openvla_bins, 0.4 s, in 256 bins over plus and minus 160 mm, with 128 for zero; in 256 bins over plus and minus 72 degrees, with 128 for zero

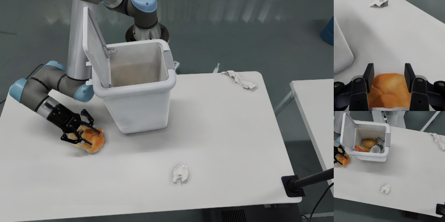R -284 101 846, 77 59 25, -46 78 -42, 47. Camera 864, 1 -47 -88

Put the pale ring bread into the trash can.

128 130 131 128 128 128 138
